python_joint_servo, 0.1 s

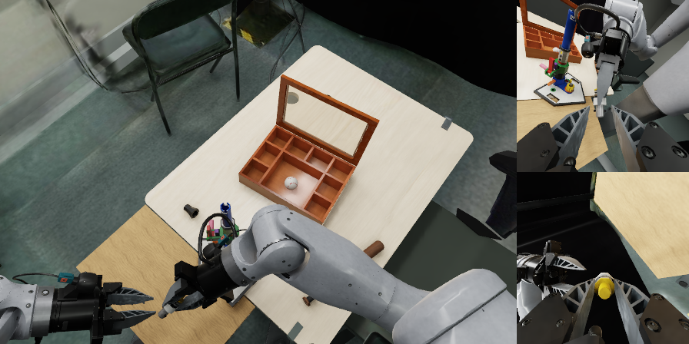R joints -99 -66 64 -117 140 33 -59, 255 76 190, 5 86 -50, -46 -43 -78, 24. L joints 34 -24 -3 -94 -56 13 -69, 266 114 208, -32 -82 -48, -87 5 50, 33. Camera 91 -19 902, 41 -23 -88, -48 -88 0
right.servo_j([-1.725, -1.160, 1.123, -2.049, 2.438, 0.570, -1.022])
right.gripper.move(0.024)
left.servo_j([0.595, -0.424, -0.045, -1.639, -0.977, 0.225, -1.197])
left.gripper.move(0.033)

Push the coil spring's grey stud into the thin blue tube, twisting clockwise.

right.gripper.move(0.000)
left.servo_j([0.585, -0.413, -0.050, -1.627, -0.977, 0.224, -1.217])
